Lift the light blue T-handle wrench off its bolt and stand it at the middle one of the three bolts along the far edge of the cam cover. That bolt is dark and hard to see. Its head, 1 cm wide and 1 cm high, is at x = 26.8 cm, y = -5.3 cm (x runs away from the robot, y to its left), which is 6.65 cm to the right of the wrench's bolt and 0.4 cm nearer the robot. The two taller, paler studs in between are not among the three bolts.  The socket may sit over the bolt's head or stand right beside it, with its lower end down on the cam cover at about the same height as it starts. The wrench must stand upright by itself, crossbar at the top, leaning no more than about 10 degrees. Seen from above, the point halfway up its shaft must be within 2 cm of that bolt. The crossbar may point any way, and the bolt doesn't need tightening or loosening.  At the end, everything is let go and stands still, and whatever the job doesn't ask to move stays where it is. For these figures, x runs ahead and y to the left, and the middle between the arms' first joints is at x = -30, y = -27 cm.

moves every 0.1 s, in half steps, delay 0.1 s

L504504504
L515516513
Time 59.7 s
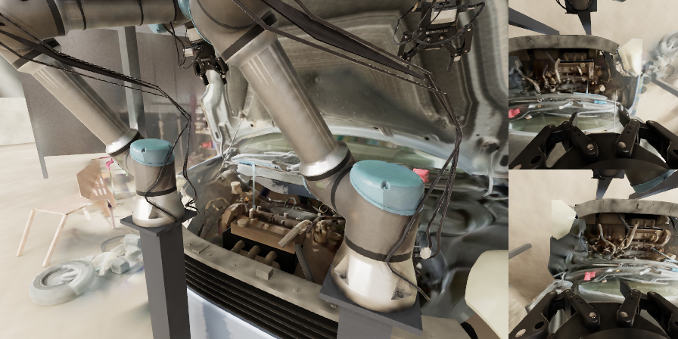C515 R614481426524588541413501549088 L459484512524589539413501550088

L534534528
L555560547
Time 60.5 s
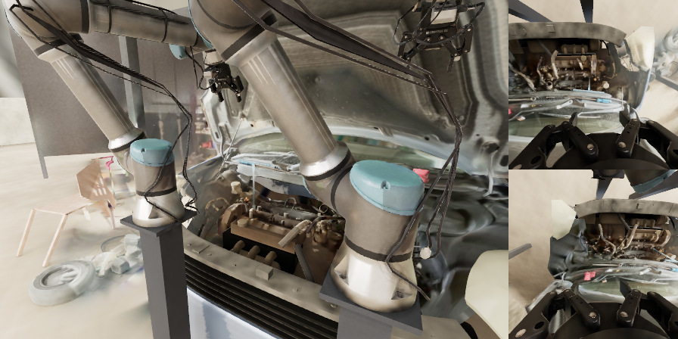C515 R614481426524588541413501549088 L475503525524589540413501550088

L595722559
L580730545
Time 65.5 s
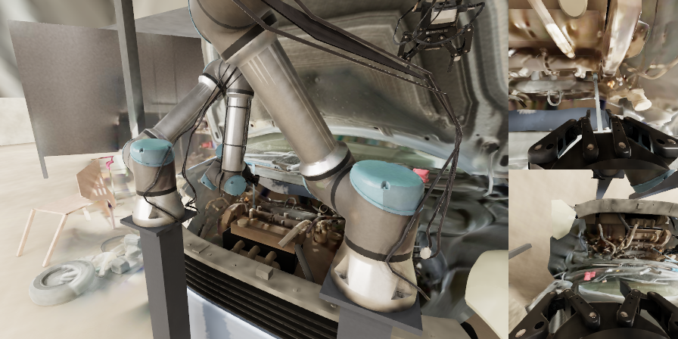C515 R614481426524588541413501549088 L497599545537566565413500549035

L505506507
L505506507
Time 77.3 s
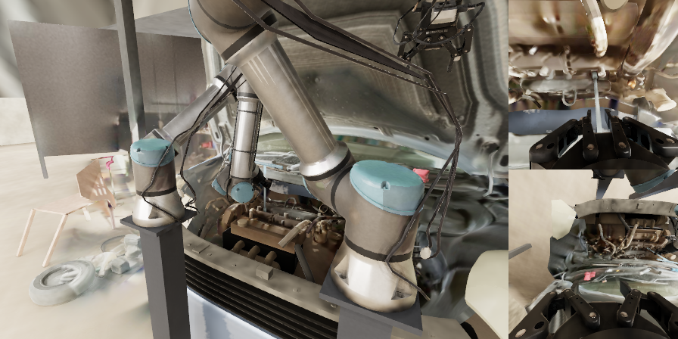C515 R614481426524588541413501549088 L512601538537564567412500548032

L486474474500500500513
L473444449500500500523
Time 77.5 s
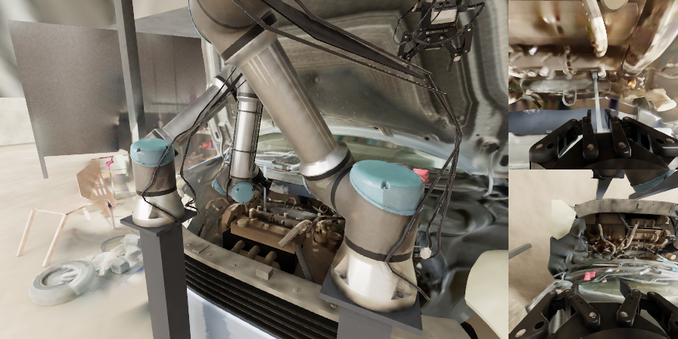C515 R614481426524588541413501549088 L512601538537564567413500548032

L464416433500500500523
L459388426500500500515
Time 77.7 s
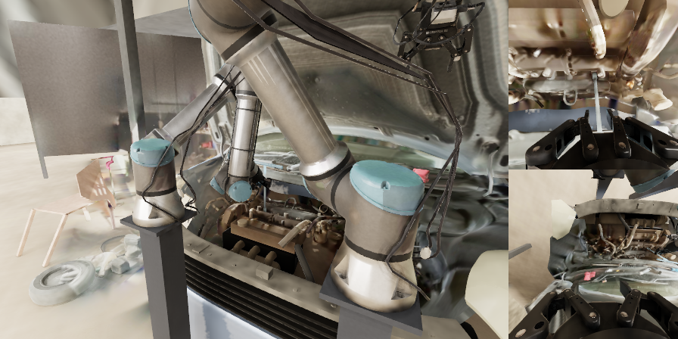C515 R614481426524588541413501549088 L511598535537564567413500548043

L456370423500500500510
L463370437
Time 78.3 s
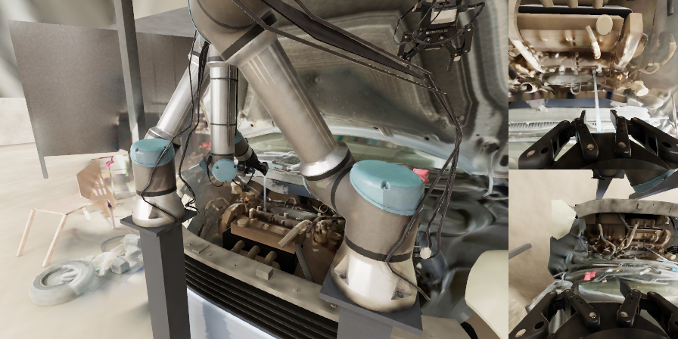C515 R614481426524588541413501549088 L505577525537564567413500549055

L496484496
L497492497
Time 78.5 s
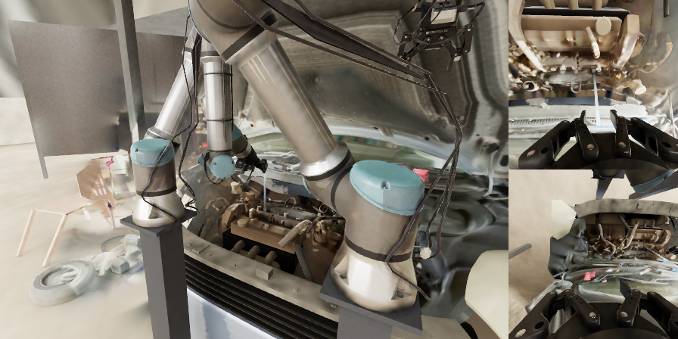C515 R614481426524588541413501549088 L504575524537564567413500549055

L499496499
hold
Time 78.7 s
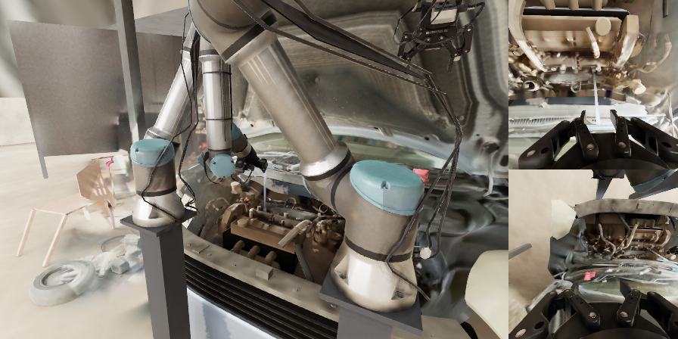C515 R614481426524588541413501549088 L504575524537564567413500549055

hold
hold
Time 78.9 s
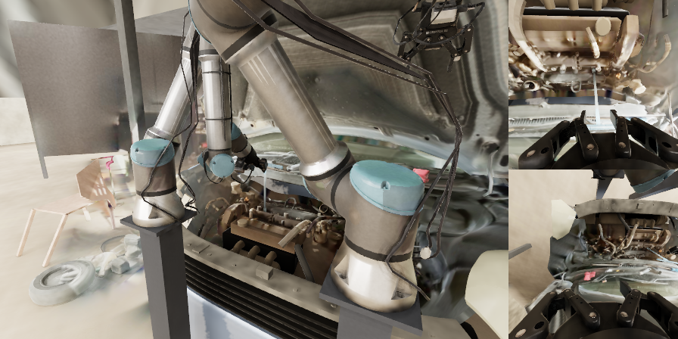C515 R614481426524588541413501549088 L504575524537564567413500549055

hold
hold
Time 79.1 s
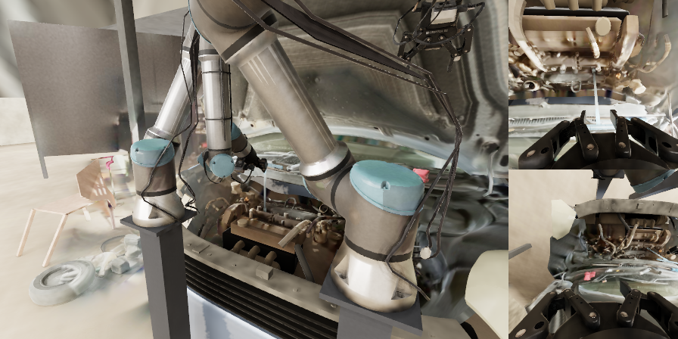C515 R614481426524588541413501549088 L504574524537564567413500549055

hold
hold
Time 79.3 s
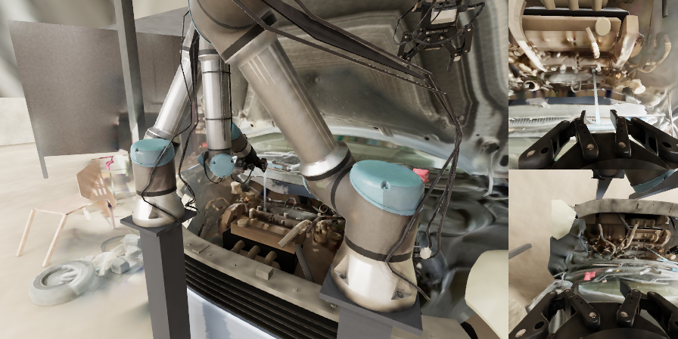C515 R614481426524588541413501549088 L504574524537564567413500549055

hold
hold
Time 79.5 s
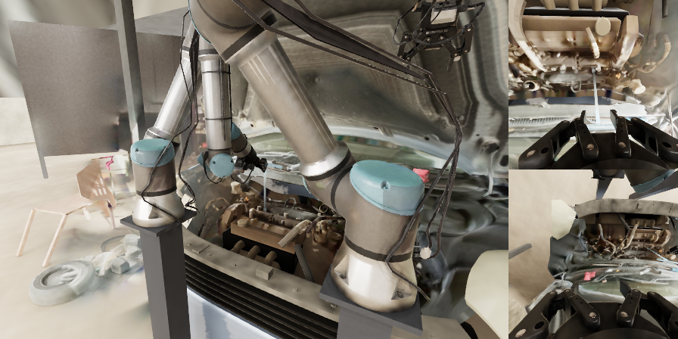C515 R614481426524588541413501549088 L504574524537564567413500548055

hold
hold
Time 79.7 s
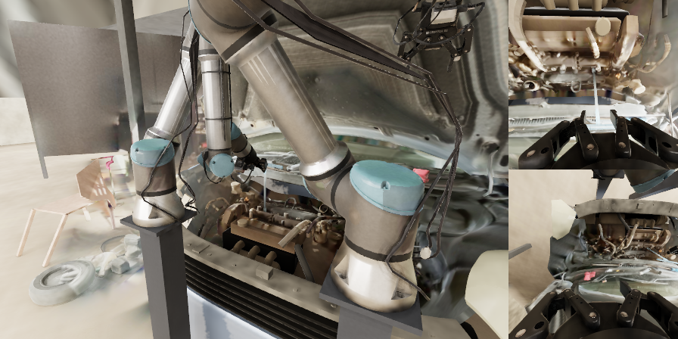C515 R614481426524588541413501549088 L504574524537564567413500548055

hold
hold
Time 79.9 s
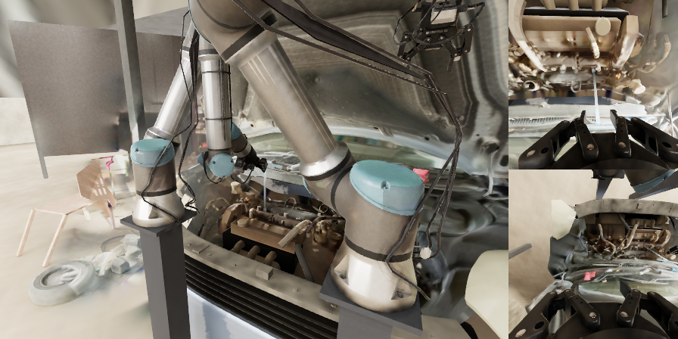C515 R614481426524588541413501549088 L504574524537564567413500548055

done
